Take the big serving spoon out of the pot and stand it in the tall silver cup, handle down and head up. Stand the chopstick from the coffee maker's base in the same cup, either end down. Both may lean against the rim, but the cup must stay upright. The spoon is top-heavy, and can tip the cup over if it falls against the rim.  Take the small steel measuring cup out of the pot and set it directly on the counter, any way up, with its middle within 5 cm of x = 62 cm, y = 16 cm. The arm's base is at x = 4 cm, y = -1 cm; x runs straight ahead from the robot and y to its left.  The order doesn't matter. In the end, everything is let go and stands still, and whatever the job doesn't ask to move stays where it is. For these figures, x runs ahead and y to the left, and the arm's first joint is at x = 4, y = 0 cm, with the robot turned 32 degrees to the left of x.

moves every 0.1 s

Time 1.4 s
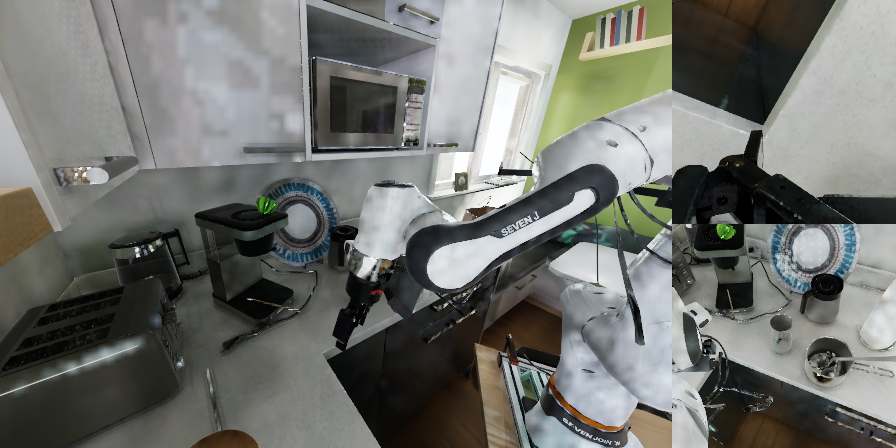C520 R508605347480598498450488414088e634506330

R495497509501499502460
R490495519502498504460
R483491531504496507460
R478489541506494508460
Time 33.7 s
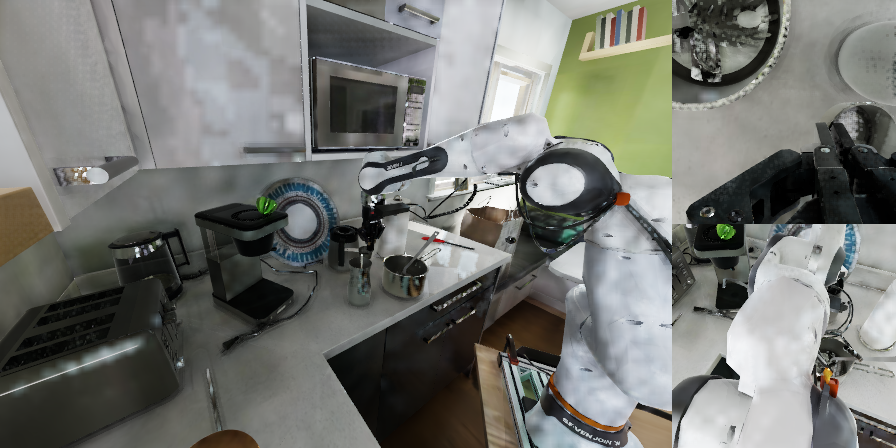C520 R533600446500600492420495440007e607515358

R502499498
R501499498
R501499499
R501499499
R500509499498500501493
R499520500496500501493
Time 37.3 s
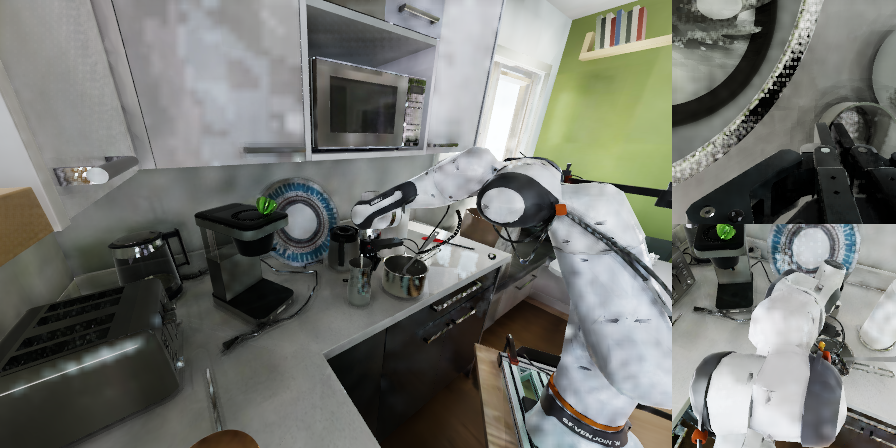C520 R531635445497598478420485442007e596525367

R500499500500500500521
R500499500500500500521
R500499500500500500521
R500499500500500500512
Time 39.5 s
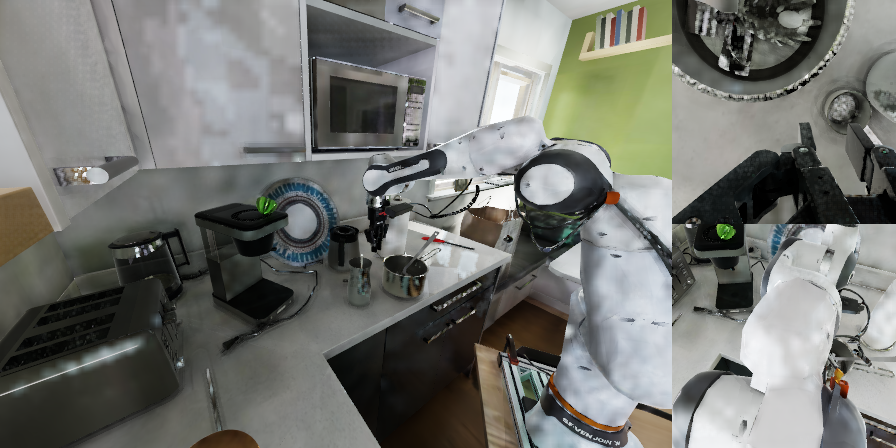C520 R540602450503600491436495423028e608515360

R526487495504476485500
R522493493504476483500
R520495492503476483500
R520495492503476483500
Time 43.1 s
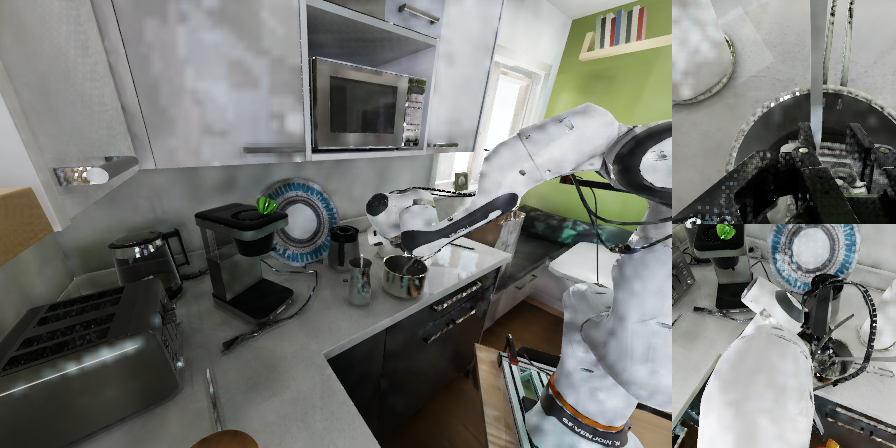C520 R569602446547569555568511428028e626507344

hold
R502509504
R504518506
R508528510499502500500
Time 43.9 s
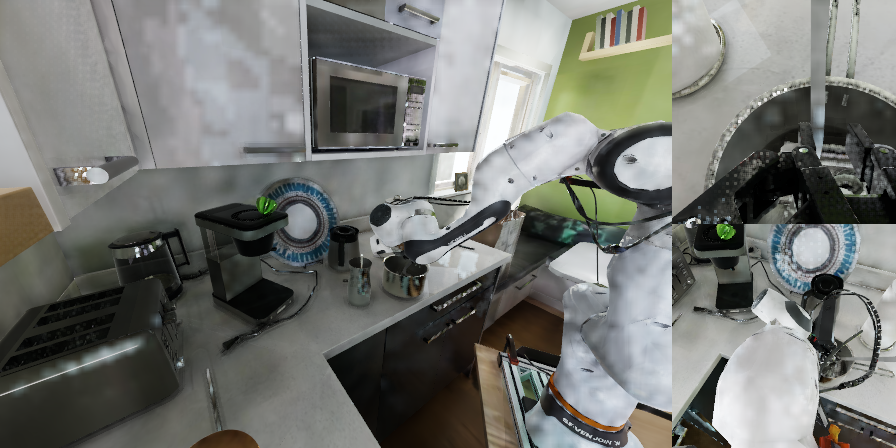C520 R573612449547570554568510428028e623508347

R507519514
R506516513
R505513511
R505511510
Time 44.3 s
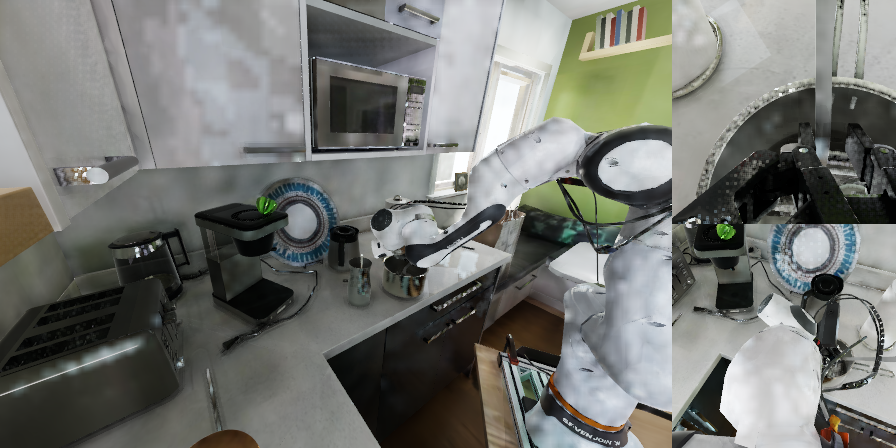C520 R574616452547570554568510427028e621508349

R505511510
R505511510
R505511510501502501500
R504509508
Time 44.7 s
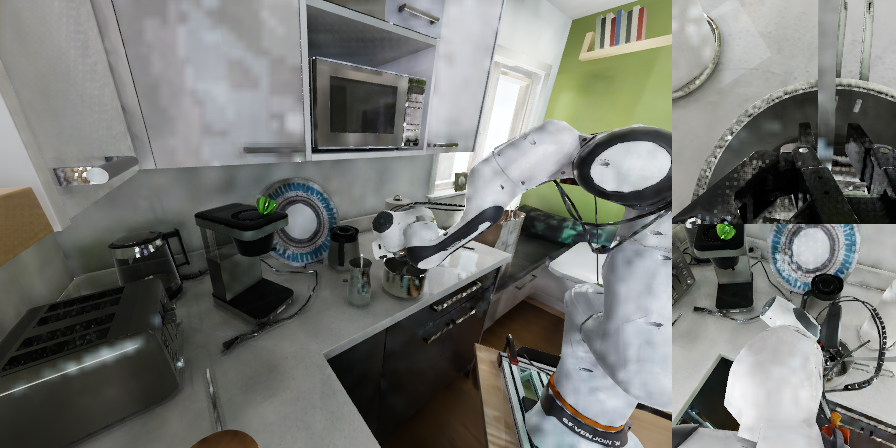C520 R576618453547570554568510427028e620509349

R503507507
R502505505
R501504505
R501504505
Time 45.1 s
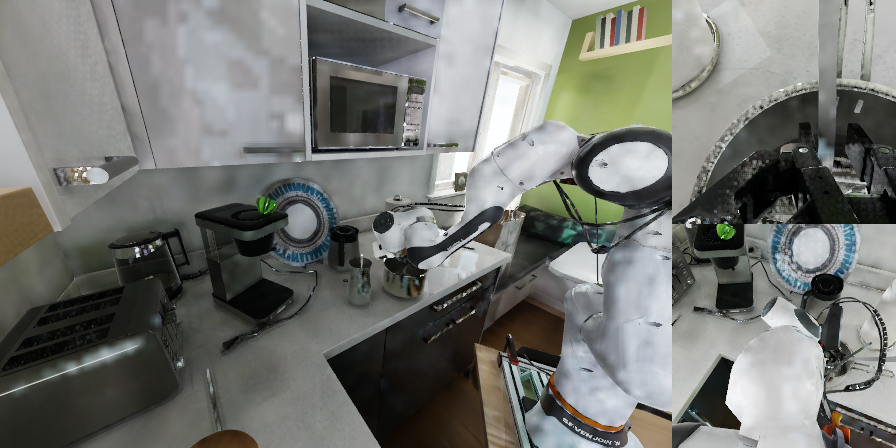C520 R576619454547570554568510427028e620509350

R501504505
R501503504
R499502503
R498500502
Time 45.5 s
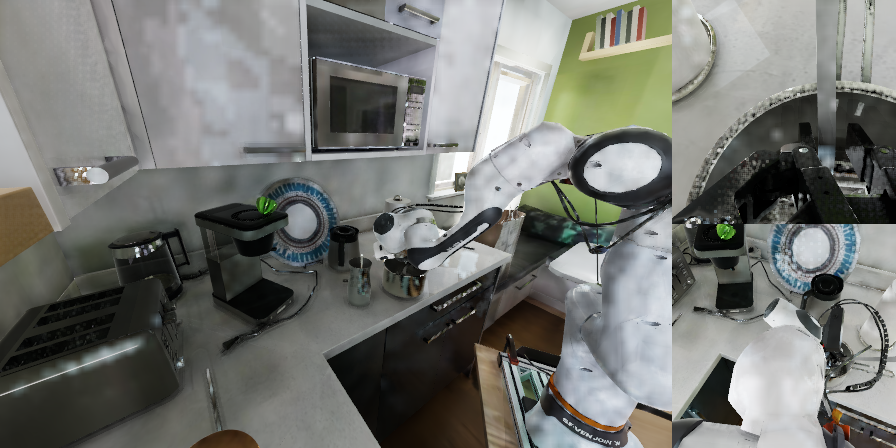C520 R577620454547570553567511426028e619509350

R497499502
R497498502
R499498502
hold
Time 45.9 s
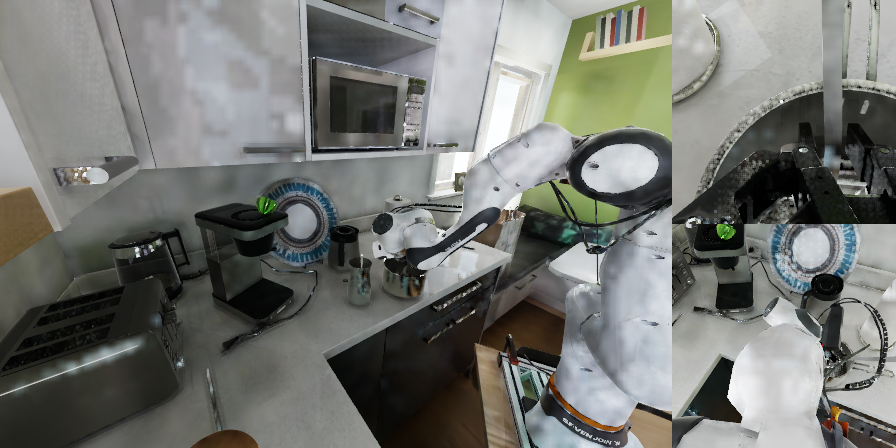C520 R576620455547570554567511427028e618509350

hold
hold
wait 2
R500500499500500500472
R500500499500500500472
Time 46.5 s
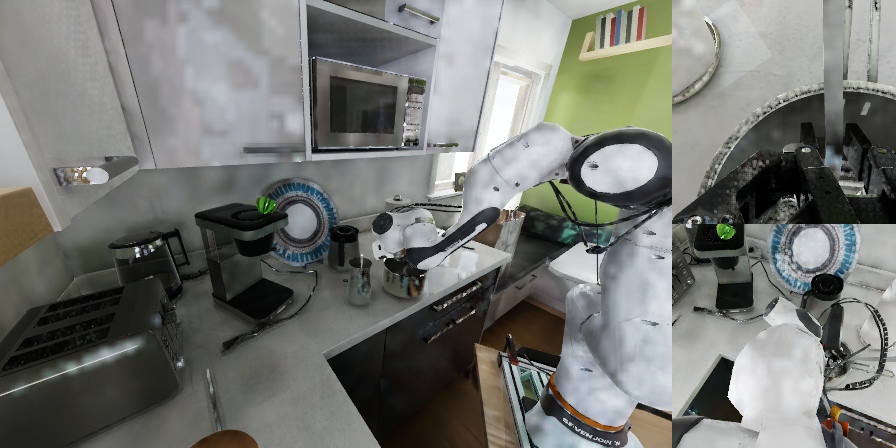C520 R576620455547570554567512426021e618509351

R500500499500500500474
R501500499500500500484
R501500499500500500488
R501500499500500500488
R500500499500500500488
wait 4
R502488500
R504476502499500500490
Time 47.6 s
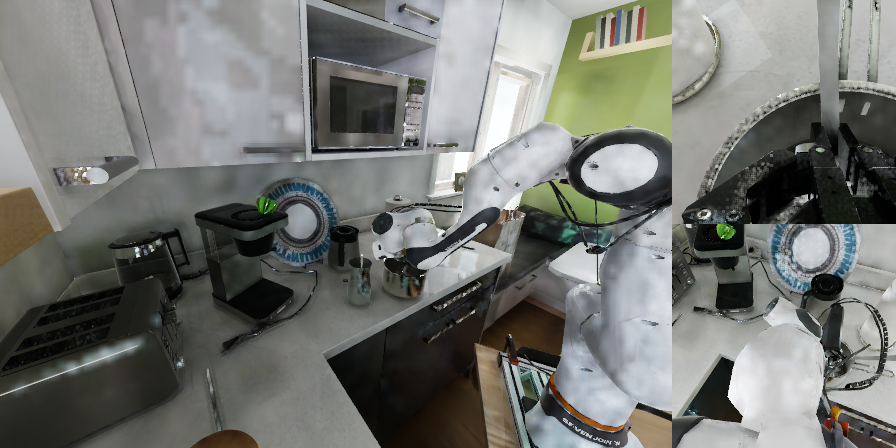C520 R576620455547570554567512426012e619509350

R506458502497500502490
R508442501495500505490
R508429495490500510490
R507422489486500515490
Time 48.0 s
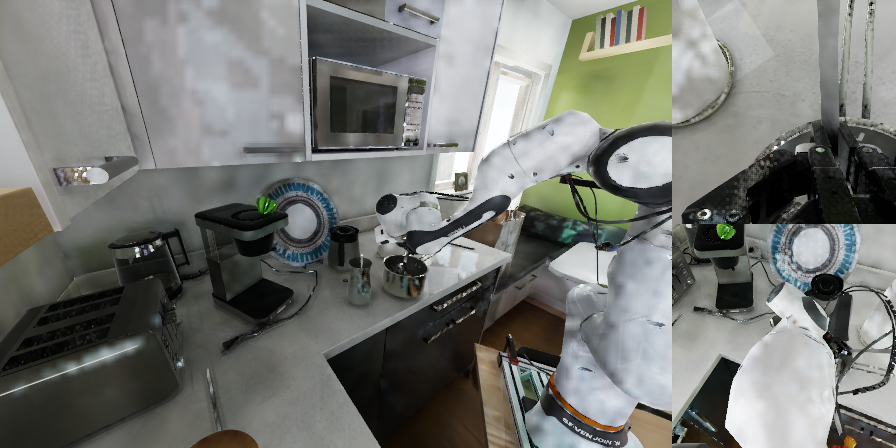C520 R577608457545572553566513426012e624508348

R503423484483500519490
R498427482482500522490
R492438481482500523490
R486446482482500524490
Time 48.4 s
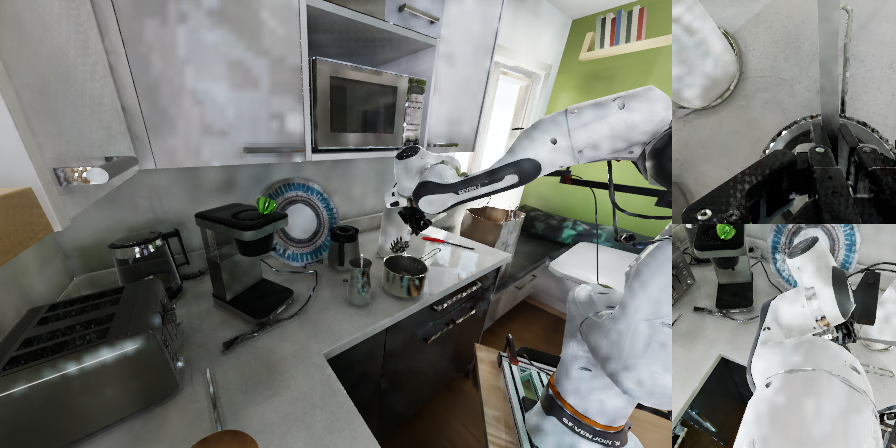C520 R576583453527588539561515422012e639506341

R479456483483500524490
R474462484483500524490
R470466484484500524490
R467468484484500524490
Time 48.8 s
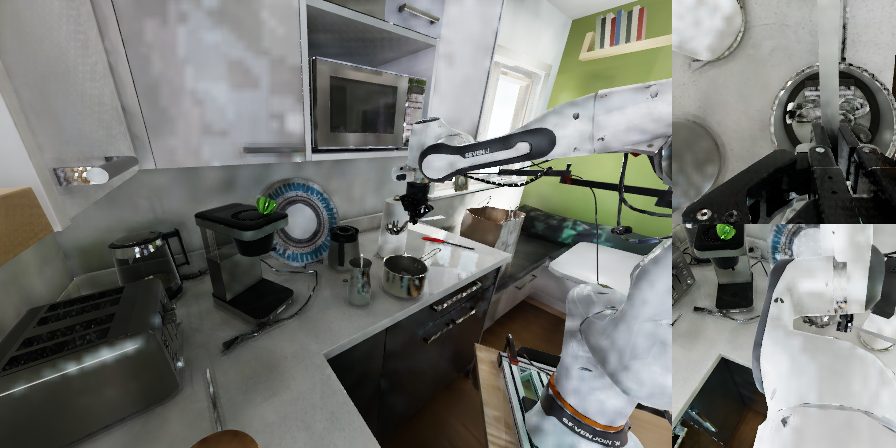C520 R570572449505597525554518418012e643506340

R465468484484501524490
R465467485485501524490
R465466485485501525490
R465466485485500525490
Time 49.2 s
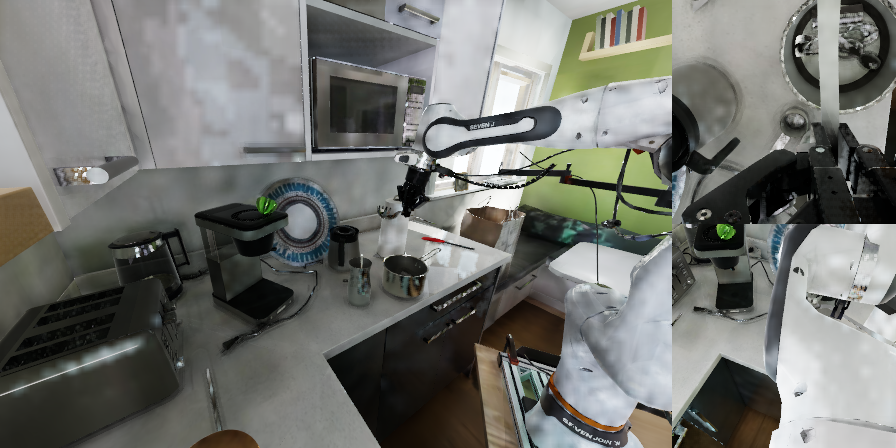C520 R562565445485598513547519414012e644506341

R465467485485500525490
R465467485486500525490
R464469485486500526490
R464470484486500526490
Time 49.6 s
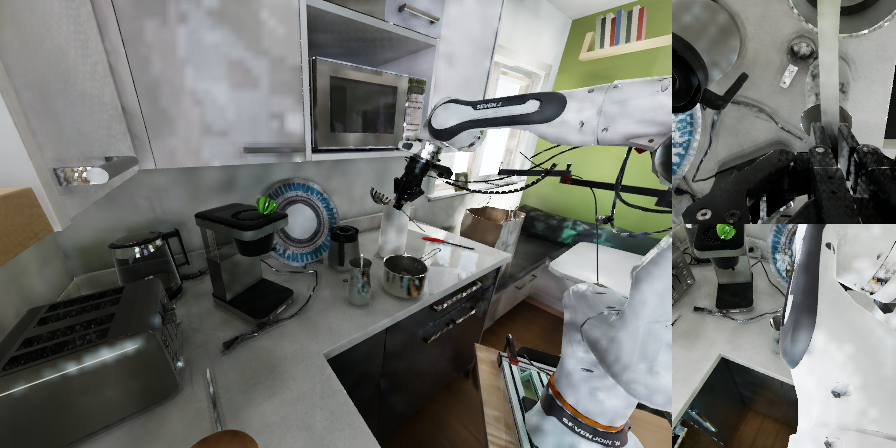C520 R551556440460592499538516409012e645506342

R464471484486500526490
R464472485487501527490
R463474485488501527490
R462476485488502528490
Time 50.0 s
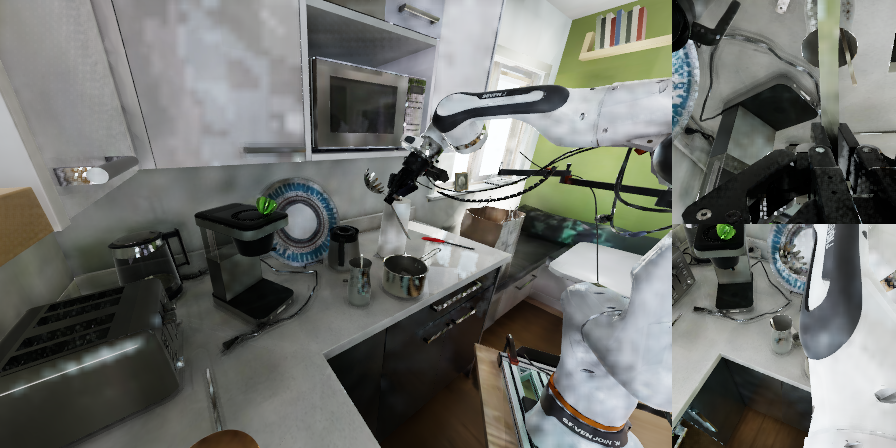C520 R541550436440579488533511406012e647507343

R462480484488502528490
R463483483488502529490
R466485484489502527490
R471488485490502525490
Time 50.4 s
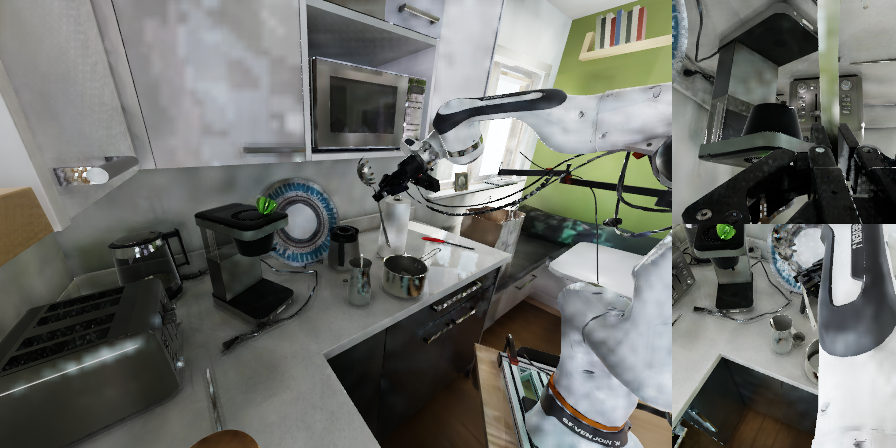C520 R530546431423561481528505404012e648507344

R476489488492502521490
R485490492495501516490
R488490494496501514490
R489489495496501514490
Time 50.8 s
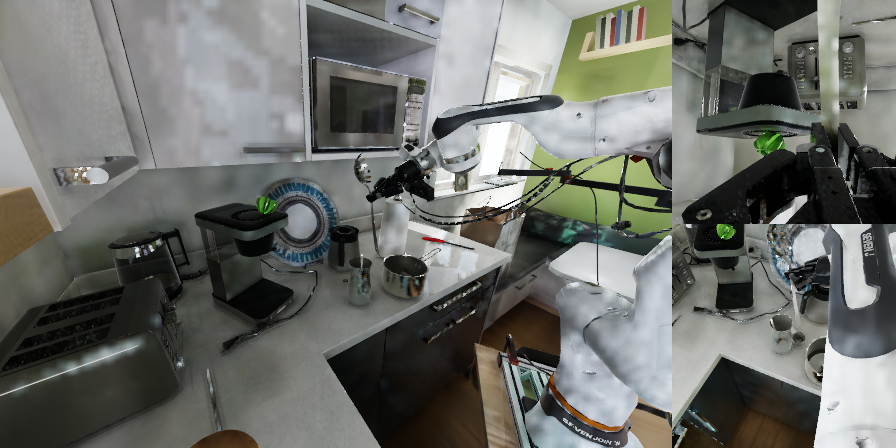C520 R526546428417551478527502404012e650507344

R489490496497501513490
R489491496497502513490
R489491497498502512490
R490491497498502512490
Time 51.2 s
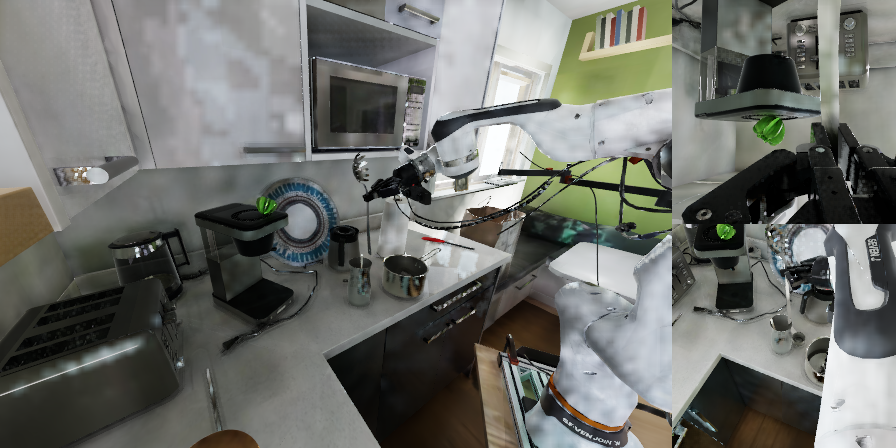C520 R523545426413543477526499403012e650508345

R491491497498501512490
R494492499498501510490
R497493501499501508490
R498493502500501506490
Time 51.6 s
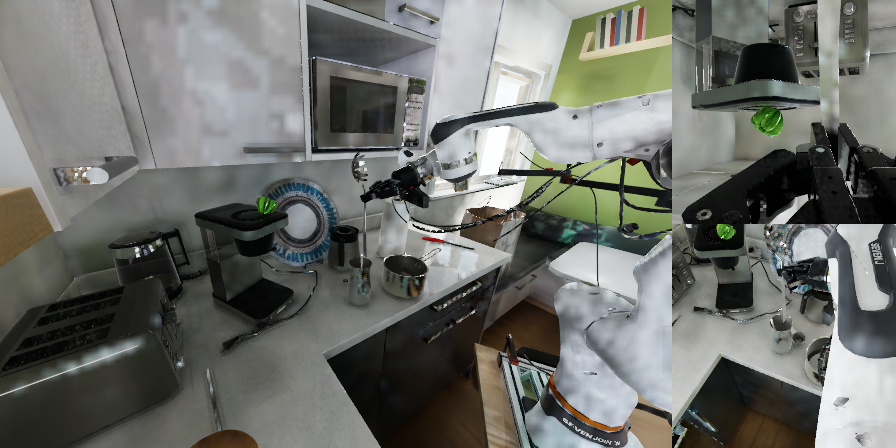C520 R521545425411538476526498403012e651508345

R498492503501501506490
R498492503501501506490
R499493502501501505490
R500496501501501503490
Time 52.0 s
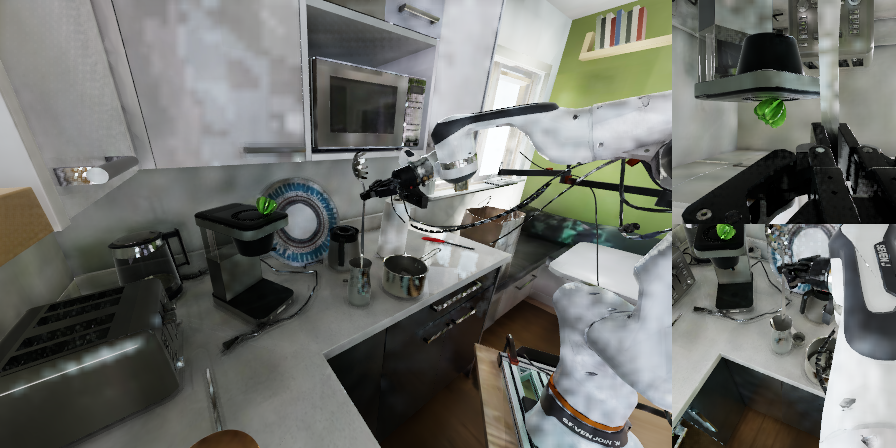C520 R520543425409534477525499403012e651508346

R501498500
hold
hold
hold
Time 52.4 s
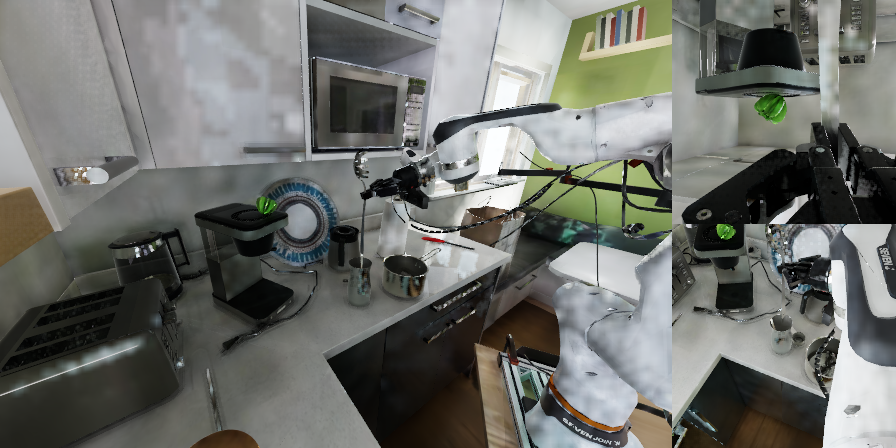C520 R520543425409533477524500403012e653508346

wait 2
R504510502499500502490
R510520503498500505490
R515533504498500508490
R518541504497500509490
